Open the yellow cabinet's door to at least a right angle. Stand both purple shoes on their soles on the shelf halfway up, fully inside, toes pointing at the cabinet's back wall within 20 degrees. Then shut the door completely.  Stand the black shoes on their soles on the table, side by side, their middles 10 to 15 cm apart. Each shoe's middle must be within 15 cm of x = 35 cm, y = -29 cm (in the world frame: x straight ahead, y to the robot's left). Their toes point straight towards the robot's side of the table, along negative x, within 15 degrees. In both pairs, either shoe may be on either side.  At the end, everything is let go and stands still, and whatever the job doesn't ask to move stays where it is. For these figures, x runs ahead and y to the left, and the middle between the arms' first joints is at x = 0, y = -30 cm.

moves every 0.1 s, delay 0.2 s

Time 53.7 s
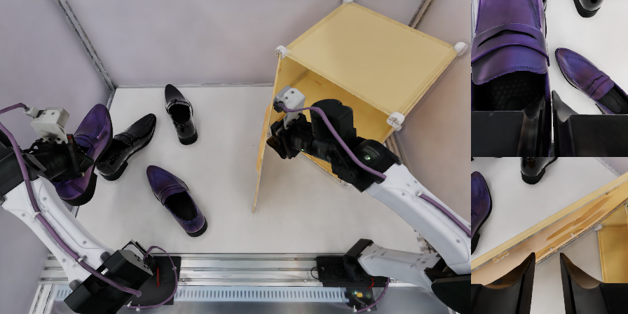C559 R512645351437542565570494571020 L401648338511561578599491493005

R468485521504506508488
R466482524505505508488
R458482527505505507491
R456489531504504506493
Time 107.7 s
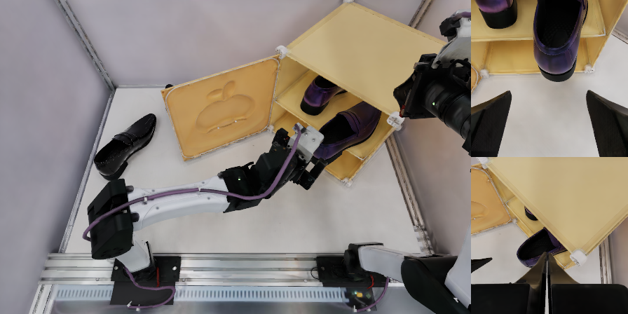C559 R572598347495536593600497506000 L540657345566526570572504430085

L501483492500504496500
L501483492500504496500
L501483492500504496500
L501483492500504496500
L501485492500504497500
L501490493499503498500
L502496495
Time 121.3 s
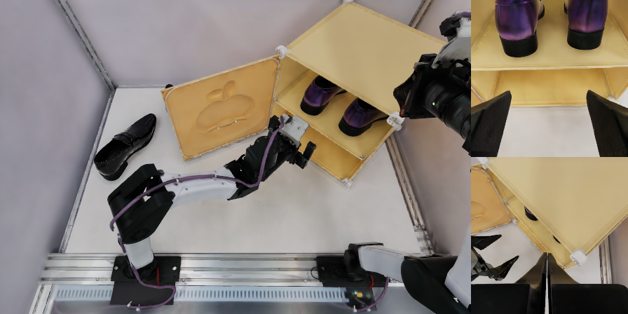C559 R572598347495536593600497506000 L539660364569504572572503431086

L472491480497508498500
L472490481497509498500
L471494480496509499500
L463501480495509500500
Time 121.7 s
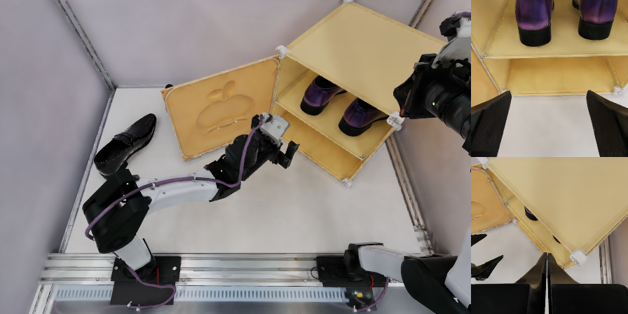C559 R572598347495536593600497506000 L528659364569505572572502431086

L472498482496508500500
L473496481497509499500
L474498480496510500500
L466504479496510501500
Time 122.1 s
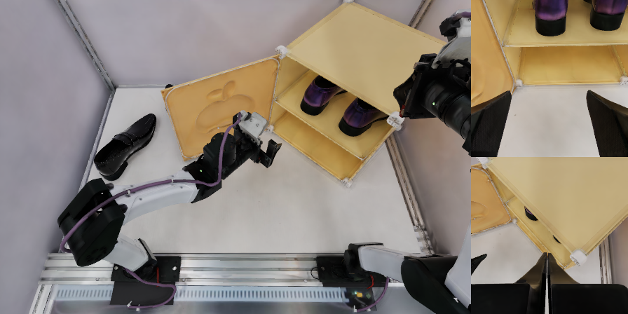C559 R572598347495536593600497506000 L515658364570507572572502430086

L474501481496509500500
L475500480497509500500
L475503478497510501500
L467507478496510502500
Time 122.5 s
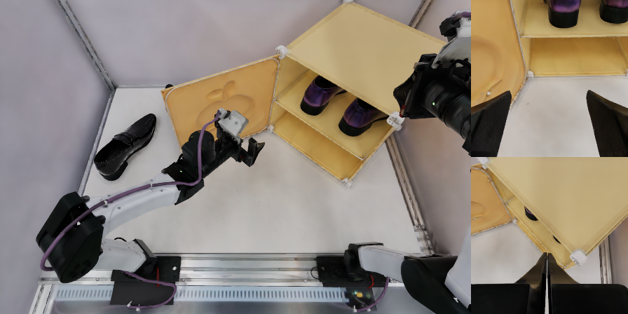C559 R572598347495536593600497506000 L503658364570508571571501430086

L475505480496509502500
L477503478497509502500
L477506476496510502500
L469511475495510503500
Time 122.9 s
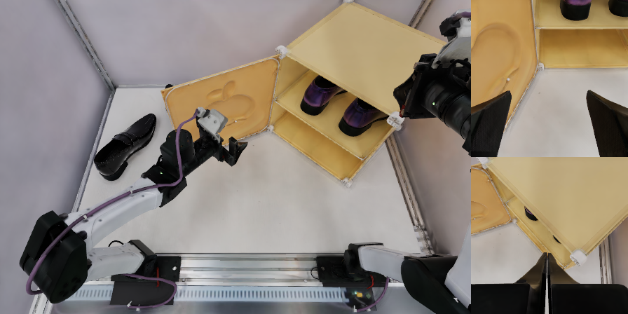C559 R572598347495536593600497506000 L491657363569510571572501430086

L477508478496509502500
L479508475496510502500
L480511473495511502500
L471513471494511502500
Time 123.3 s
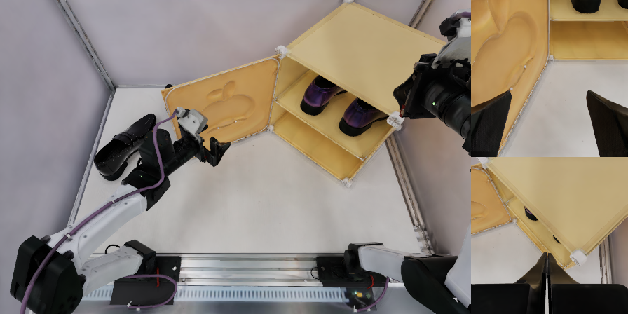C559 R572598347495536593600497506000 L481656363568511572573501431086

L479510475495510502500
L483509473495511501500
L483511472494512501500
L474511471493511501500
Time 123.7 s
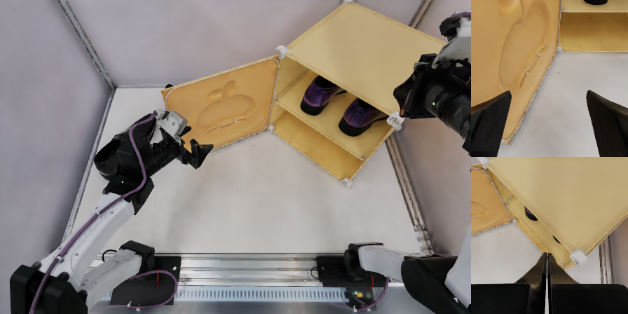C559 R572598347495536593600497506000 L469656361568513573573501432086

L468508476493510501500
L472508478493513501500
L476506482492515501500
L478499490494516500500
